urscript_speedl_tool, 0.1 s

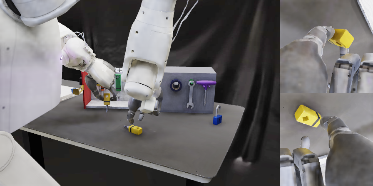R -12 349 828, -25 96 10, -62 -9 -78, 36, tips -45 -77 198, -42 -119 196, -23 -77 97, -3 -80 91, 15 -86 82. L -130 321 972, 2 89 45, 100 -2 -1, 22, tips -41 83 196, -41 113 196, -20 77 100, 0 78 93, 19 82 85. Camera 397, 0 29 96, 100 0 0

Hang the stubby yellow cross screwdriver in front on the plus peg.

speedl(in_tool([0.000, 0.000, 0.000, 0.00, 0.00, 0.00]), a=5) # right
rq_move(152) # right
set_thumb([0.000, 0.000, 0.000]) # right
set_index([0.000, 0.000, 0.000]) # right
set_middle([0.000, 0.000, 0.000]) # right
set_ring([0.000, 0.000, 0.000]) # right
set_little([0.000, 0.000, 0.000]) # right
speedl(in_tool([0.265, 0.077, 0.002, -0.20, 1.33, 0.13]), a=5) # left
rq_move(255) # left
set_thumb([0.000, 0.000, 0.000]) # left
set_index([0.000, 0.000, 0.000]) # left
set_middle([0.000, 0.000, 0.000]) # left
set_ring([0.000, 0.000, 0.000]) # left
set_little([0.000, 0.000, 0.000]) # left
